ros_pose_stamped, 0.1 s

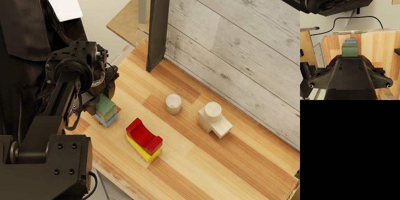R 244 179 65, 0 0 -100, 100 -7 0, 29. Camera 58 -83 770, 32 25 -91, 62 -78 0
pose: {position: {x: 0.2444, y: 0.1795, z: 0.0655}, orientation: {x: -0.731, y: -0.682, z: -0.001, w: 0.001}}
gripper: {position: 0.0293}

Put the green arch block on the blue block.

pose: {position: {x: 0.2441, y: 0.1798, z: 0.0654}, orientation: {x: -0.731, y: -0.682, z: -0.001, w: 0.001}}
gripper: {position: 0.0196}
